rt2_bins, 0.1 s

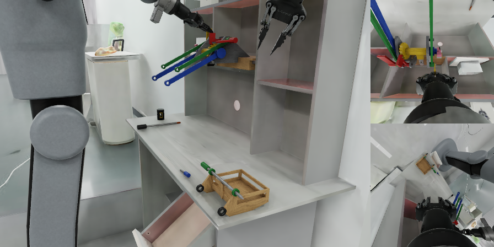R 498 -296 391, -2 54 -84, -74 55 38, 32. L 586 159 445, 87 0 -50, 0 100 0, 7. Camera 25 -881 410, 38 88 -28, 92 -40 0

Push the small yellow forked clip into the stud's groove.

0 128 128 128 128 128 128 175 128 128 126 128 128 128 255
